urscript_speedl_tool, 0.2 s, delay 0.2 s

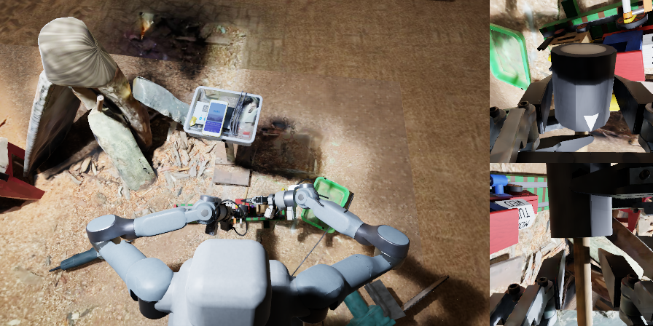R 0 1265 354, -89 45 9, -45 -87 -20, 32. L -15 1278 305, 46 87 20, -87 38 32, 50. Camera 1568, 0 92 40, 100 0 0

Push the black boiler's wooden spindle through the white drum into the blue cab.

speedl(in_tool([-0.003, -0.001, -0.003, 0.00, 0.00, 0.00]), a=5) # right
rq_move(255) # right
speedl(in_tool([0.000, 0.000, 0.000, 0.00, 0.00, 0.00]), a=5) # left
rq_move(234) # left
